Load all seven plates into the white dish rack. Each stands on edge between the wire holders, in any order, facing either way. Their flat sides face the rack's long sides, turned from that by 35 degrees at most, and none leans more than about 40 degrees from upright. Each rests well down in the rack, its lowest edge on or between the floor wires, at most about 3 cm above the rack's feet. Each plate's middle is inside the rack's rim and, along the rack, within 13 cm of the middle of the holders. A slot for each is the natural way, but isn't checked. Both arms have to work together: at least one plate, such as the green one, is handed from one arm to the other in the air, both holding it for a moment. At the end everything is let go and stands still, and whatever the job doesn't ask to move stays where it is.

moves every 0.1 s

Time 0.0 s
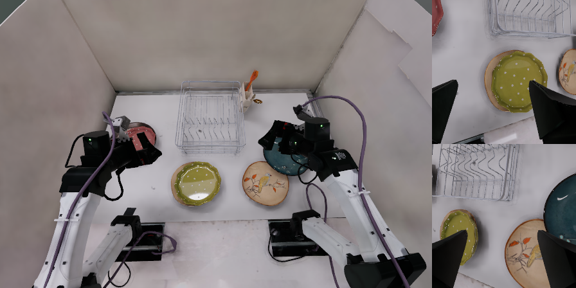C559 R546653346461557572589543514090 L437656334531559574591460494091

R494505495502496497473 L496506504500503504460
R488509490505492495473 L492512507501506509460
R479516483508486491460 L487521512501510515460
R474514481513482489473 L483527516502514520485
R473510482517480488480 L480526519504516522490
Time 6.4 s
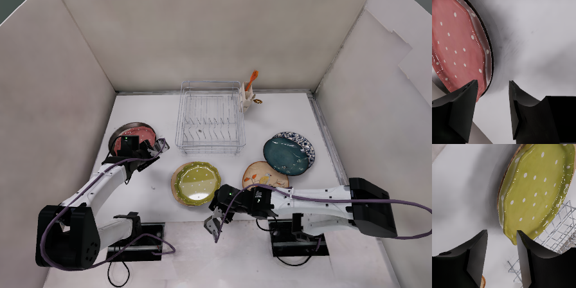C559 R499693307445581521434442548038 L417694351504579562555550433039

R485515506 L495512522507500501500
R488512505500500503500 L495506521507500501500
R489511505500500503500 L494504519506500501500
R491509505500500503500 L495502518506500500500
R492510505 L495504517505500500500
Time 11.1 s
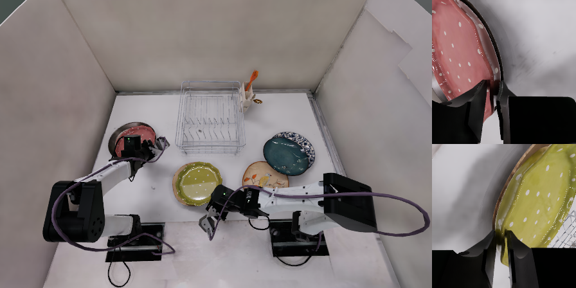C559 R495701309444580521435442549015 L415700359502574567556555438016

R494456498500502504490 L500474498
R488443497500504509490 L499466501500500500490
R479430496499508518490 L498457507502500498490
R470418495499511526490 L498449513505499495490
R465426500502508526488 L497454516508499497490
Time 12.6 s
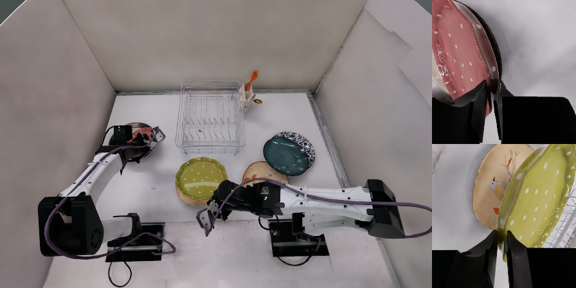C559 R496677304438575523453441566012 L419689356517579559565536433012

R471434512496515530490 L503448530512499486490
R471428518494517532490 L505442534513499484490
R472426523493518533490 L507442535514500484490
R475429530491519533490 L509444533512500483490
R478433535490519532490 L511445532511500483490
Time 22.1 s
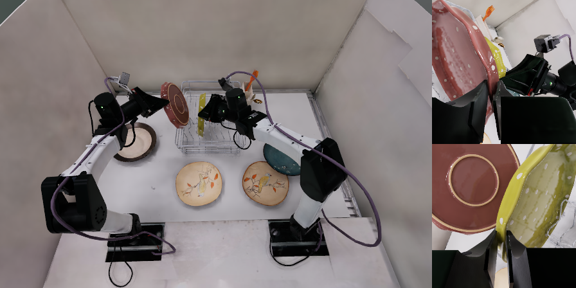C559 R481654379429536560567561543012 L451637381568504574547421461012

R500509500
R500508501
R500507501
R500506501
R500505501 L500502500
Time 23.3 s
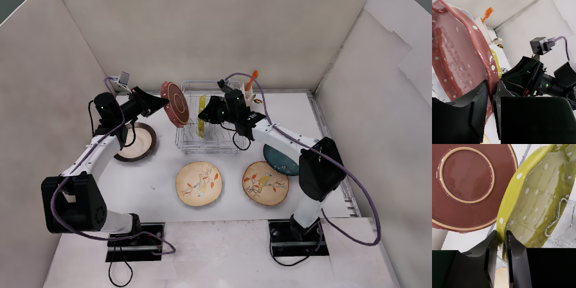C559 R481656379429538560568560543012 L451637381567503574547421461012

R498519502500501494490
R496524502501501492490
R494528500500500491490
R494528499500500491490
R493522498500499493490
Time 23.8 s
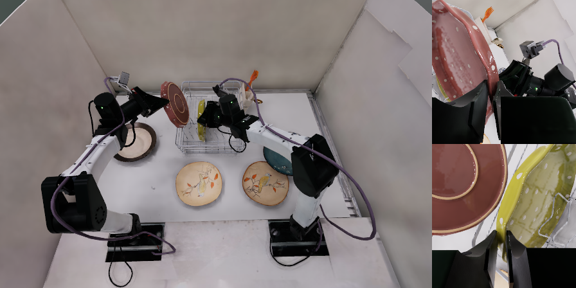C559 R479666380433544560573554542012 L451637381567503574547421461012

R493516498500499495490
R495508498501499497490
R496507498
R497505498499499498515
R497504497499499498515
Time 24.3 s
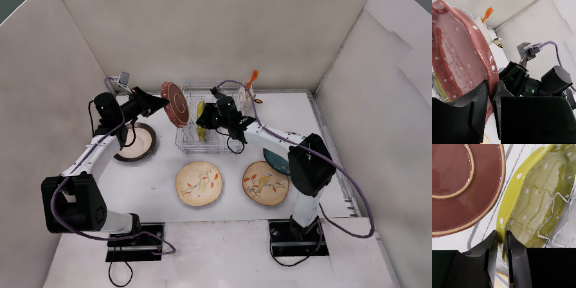C559 R478666380434543561574552543018 L451637381567503574547421461012

R497503497499499498514
R499507494496498497500
R502509489495497496500 L503499500504500499490
R505509485494497496500 L505497500508501498490
R513505478494497495500 L508503499508501498490
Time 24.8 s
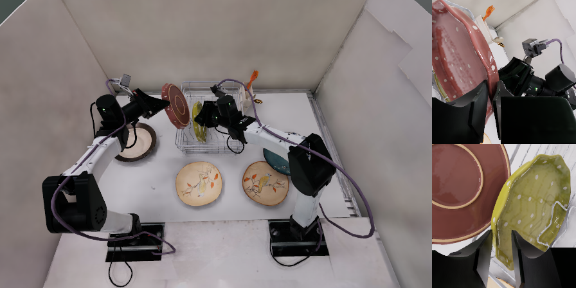C559 R478665382434540563574551545025 L452639380568503574547421460012

R520502470494497495500 L510504499509502498490
R527500460497496490514 L509506501508501498490
R530500454499495486514 L508508503506501498490
R527508449501493480513 L505510506504500498490
R523519443502492474500 L504513508503499498490
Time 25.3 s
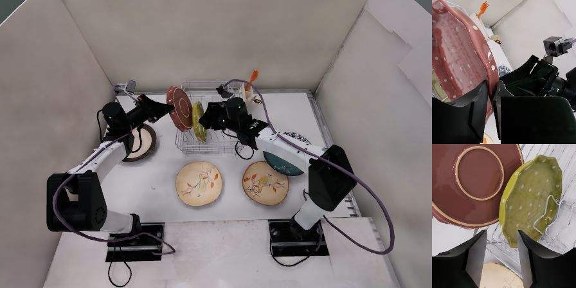C559 R485656372434537566575542551041 L456643378570498572545423455012

R518532438502492470500 L503515508502499498490
R517540437502492468500 L503517508
R518540451499495473500 L502511507
R519540454500496473500 L503510507
R519539455501496472500 L503510506
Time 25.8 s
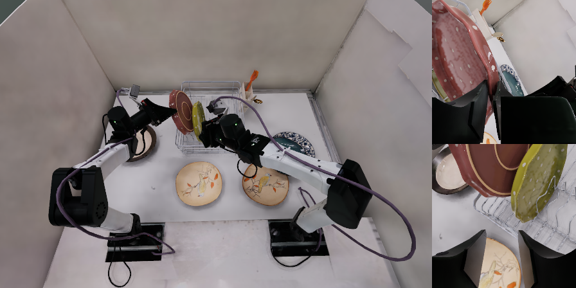C559 R485658356438543566577518561042 L457647378570498572545423455012

R518538457499496474500 L503509506
R516538452500495473500 L502513506
R518538453502497473500 L501514505
R519539456501497474500 L500513505
R518541454502497473500 L497513506501500500490
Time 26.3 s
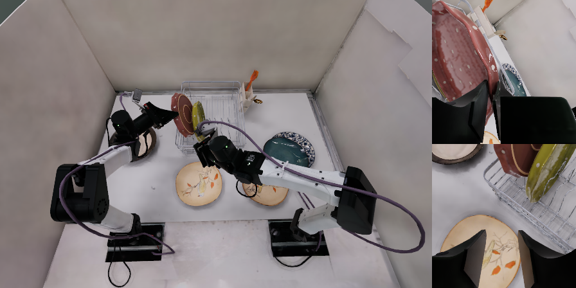C559 R483663340442547566575498567042 L458652378570498572545423455011

R519540456503497472500 L496514507
R520538462503498473500 L495512506501499501491
R519540458504497471500 L496514505
R521541460506498470500 L497517504500500502491
R522542466504499471500 L498517504
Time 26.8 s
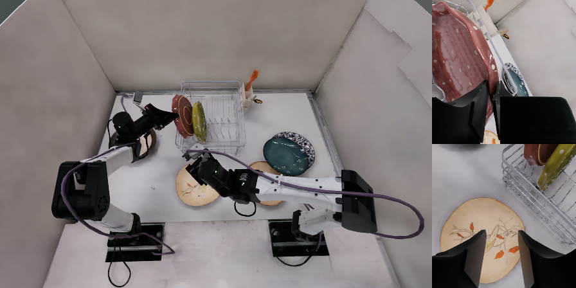C559 R481666326446548569569479569042 L458654378569499572545423455011

R521548464505498468500 L499517504
R522552466507498466500 L499515504
R522547472506499468500 L499511504
R520545468508497467500 L498509505
R520542471510498467500 L498508505
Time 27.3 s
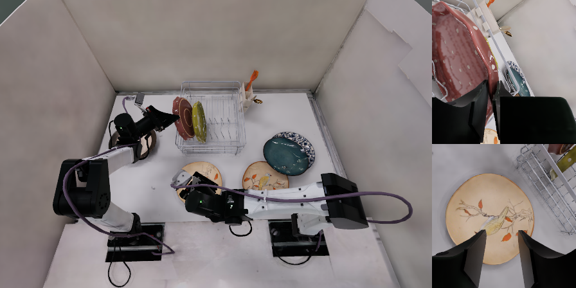C559 R479676313453553571558459570042 L458657378570500572545423456011

R517541469513497465500 L498508505
R513540467514495464500 L498508504
R515537473515496464500 L497508505
R518534480515497465500 L497507504
R521525490513498471500 L499504502
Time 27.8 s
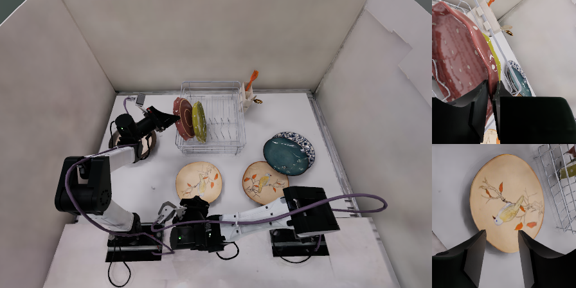C559 R475688299460554574538436567042 L459659379570500571545423455011

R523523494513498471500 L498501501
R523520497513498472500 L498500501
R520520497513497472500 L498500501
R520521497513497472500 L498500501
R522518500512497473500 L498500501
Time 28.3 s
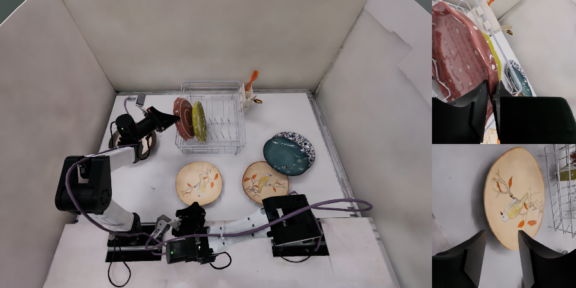C559 R475694296465552578526426562042 L459659379571499571545423454011

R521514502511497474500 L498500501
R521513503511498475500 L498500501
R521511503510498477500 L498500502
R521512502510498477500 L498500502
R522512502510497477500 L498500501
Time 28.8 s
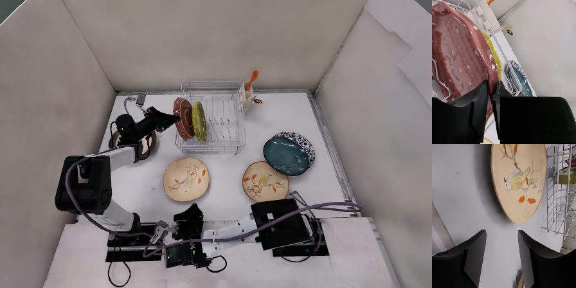C559 R474698296468550580515419557042 L459659379571499571545423454011

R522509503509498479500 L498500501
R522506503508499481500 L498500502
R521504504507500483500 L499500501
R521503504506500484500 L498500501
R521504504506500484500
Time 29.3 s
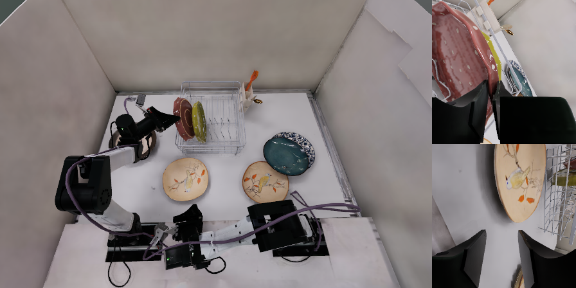C559 R474698296469549581512417555042 L459659379571499571545423454011

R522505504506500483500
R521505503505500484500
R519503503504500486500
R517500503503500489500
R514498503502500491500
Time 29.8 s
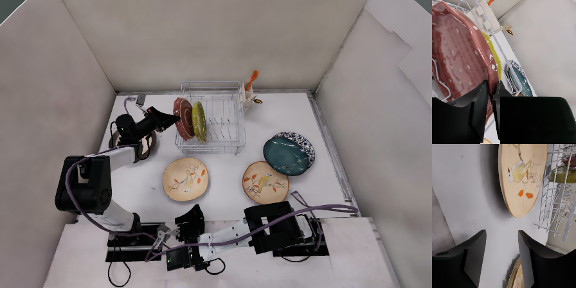C559 R477700296473549583504415552042 L459659379571499571545423454011

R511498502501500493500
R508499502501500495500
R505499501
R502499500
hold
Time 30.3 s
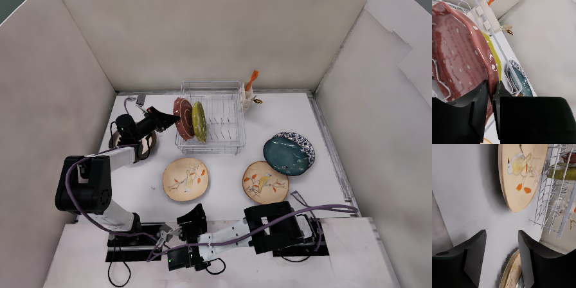C559 R480700297476549584499414551042 L459659379571499571545424454011

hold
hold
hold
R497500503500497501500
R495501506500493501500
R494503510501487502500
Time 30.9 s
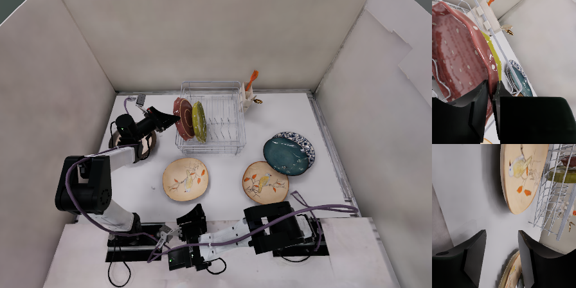C559 R479700297475549583497414550042 L459659379571499571545424454011

R494502513501485502500
R489497512500485504500
R482494511498486506500
R481496510498486506500
R484498509497486505500
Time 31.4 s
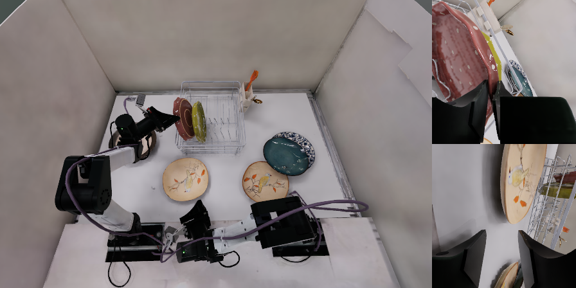C559 R479702301462546580487412545042 L458659379570499571545424454011

R485499507497487504500
R486498505497489504500
R486496504497489505500
R489496503497492505500
R492496503496494505500
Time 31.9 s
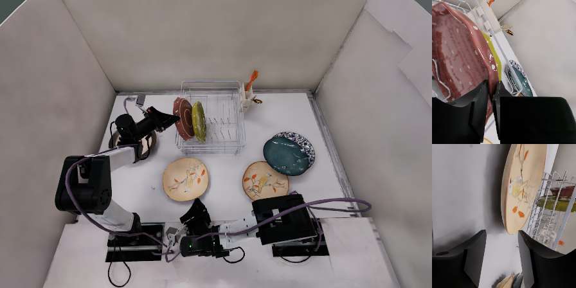C559 R478703303455546577482411543042 L458659379570499571545424454011

R492495502496496505500
R494496501496497505500
R496497501496497504500
R496498501496497504500
R497498501497498503500
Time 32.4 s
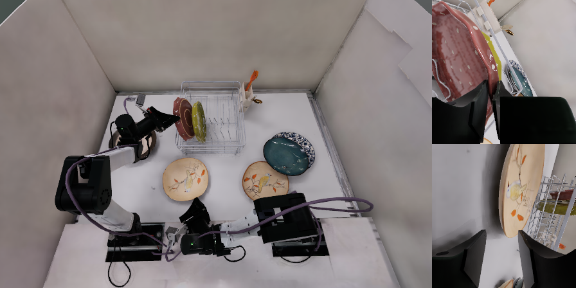C559 R476702303452546575483412544042 L458659379570499571545424454011

R496498500498499503500
R498500499
hold
hold
hold
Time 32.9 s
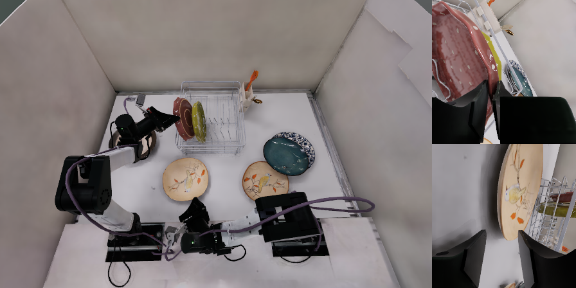C559 R475702303450547573485412546042 L458659379570499571545424454011

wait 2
R499502505 L500505502500499501491
R496503509 L501510503500498502491
R494507515 L505514503500498504491
R491511519 L508518503500498505491
R489515519 L512523503499498506491
R488520519 L515528503498499506491
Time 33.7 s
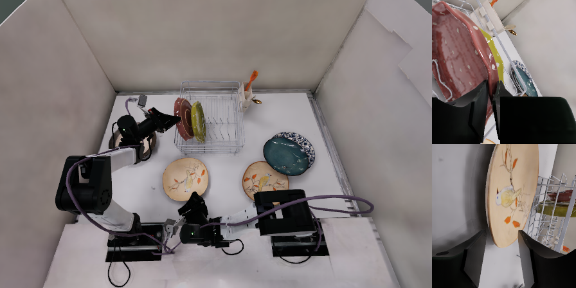C559 R474702309451546574487412546042 L459661379569500572549427453011

R487521518499498498493 L517530502497500507491
R485517518499498499493 L519531500496501506491
R485512514499498500491 L518526498496502505490
R484509511 L517522496496503504491
R485507505500498501493 L514518496496503503491
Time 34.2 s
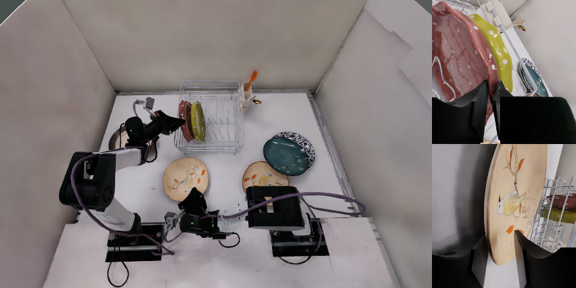C559 R473706316452547574486413546031 L463666380568504573554430453011

R487506502500498500495 L512517496496503502491
R489506501500498500492 L511515496495503501515
R490504501500499501495 L510513496495503501515
R490504501500499501473 L510512495495503500514
R491503502501500501476 L516512489492508499500
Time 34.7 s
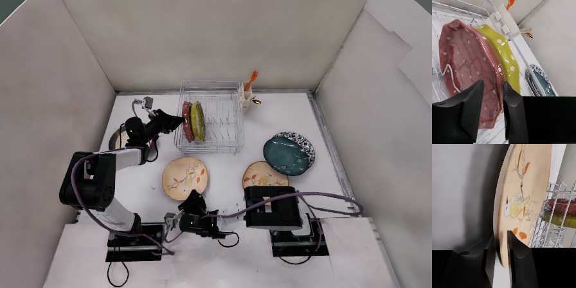C559 R472708316451548573483413546011 L460665383562502578560435454025

R491501502501500502486 L517515482490510498500
R493499501500501502493 L515517478489511497500
R496499500500501503493 L507517468488511496500
R498499499499501502493 L500518459488511496500
L494519452485509493523
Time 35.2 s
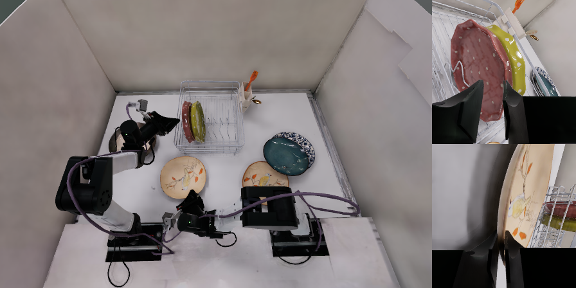C559 R470708316451547573483413545008 L455666381559502581562435456025

L493517449484507489523
L502518455483508488516
R500496498 L502521456481506485500
R501493496 L499523458479505482500
R502492496 L499525459478504482500
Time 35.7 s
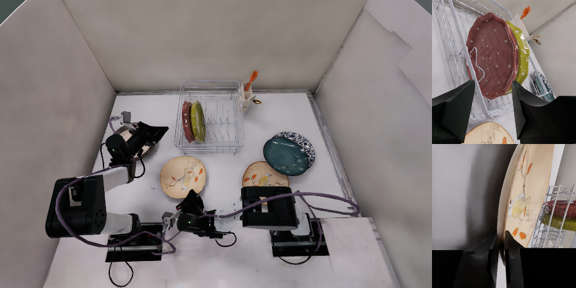C559 R470708316451547573485413546008 L442667370547502588563429468047

R504486493 L496525460478503481500
R505479490 L496526461477503479500
R506476488 L498530463476504479500
R506464483500502503493 L496535464475503478500
R505453481500503507493 L497538465474503476500
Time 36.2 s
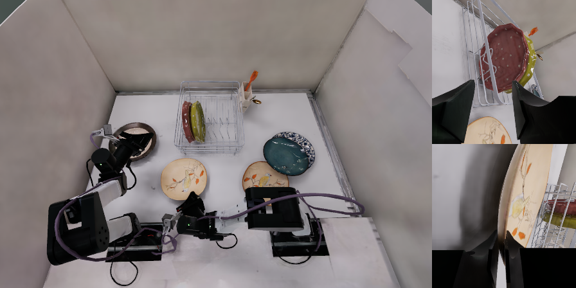C559 R471706313451550572484414549008 L428668362532503595558420483047

R504450483501504509493 L500539466474505477500
R504441486502507513493 L501539468474505475500
R504434489502511516493 L504539470475505474500
R506431492503513517493 L505541471475505474500
R508426496503515519493 L505543472475504472500
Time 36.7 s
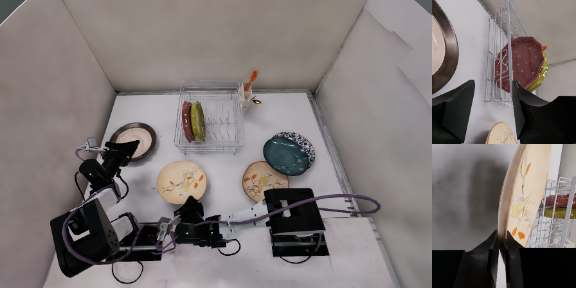C559 R470694305448548570498417555008 L414674355517511598549413502047

R511424500503516520493 L505542473476503471500
R514431504503515518493 L509540475477504471500
R516431509503515518493 L511542477477503470500
R517430511502515518493 L513542479478503469500
R516435512503514516493 L516540481480503469500
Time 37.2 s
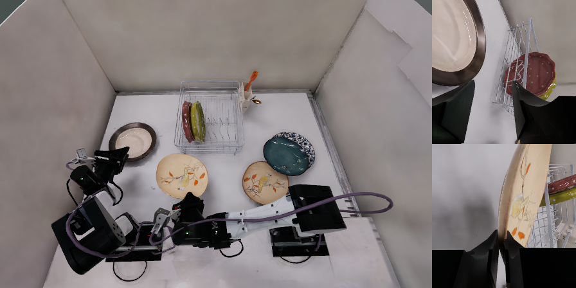C559 R471677304448542574521422559008 L403682350503522597537409520047

R517432517502515518493 L516542483479502468500
R519432523501516518493 L517542485480500467500
R521438524501515516493 L517540487481500468500
R522437531500515517493 L517539489481498468500
R523438533499515517493 L517538491482497469500
